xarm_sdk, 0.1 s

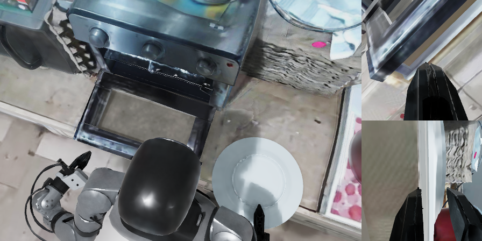R 83 -231 15, 98 22 2, -2 0 100, 25. L 72 284 -3, 93 -25 -27, -36 -71 -61, 0. Camera -3 -33 950, 27 9 -96, 32 -95 0
right.set_servo_cartesian([82.5, -231.4, 15.2, 88.8, 0.1, 102.4])
right.set_gripper_position(266)
left.set_servo_cartesian([72.1, 284.4, -3.0, -113.7, -48.4, -86.9])
left.set_gripper_position(0)

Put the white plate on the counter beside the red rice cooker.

right.set_servo_cartesian([82.5, -231.4, 14.9, 89.2, 0.1, 102.4])
right.set_gripper_position(464)
left.set_servo_cartesian([72.2, 284.5, -2.9, -113.6, -48.4, -86.9])
